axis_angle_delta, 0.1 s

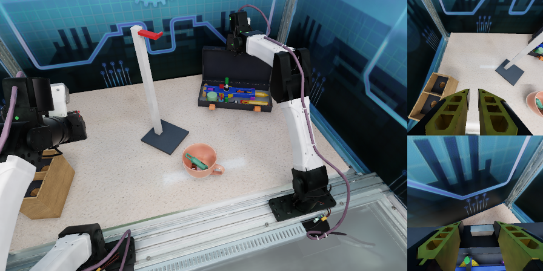R 662 -328 206, 81 -35 -47, -40 -92 -2, 54. L 248 285 277, 77 1 -64, 0 -100 0, 14. Camera -225 73 694, 64 -17 -75, -26 -96 0

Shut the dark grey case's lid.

right position: -0.3 -0.2 -0.8; rotation: -0.16 0.83 0.53 2.6; gripper: 5.4
left position: 0.0 0.0 0.0; rotation: 0.19 -0.81 0.56 0.1; gripper: 1.4
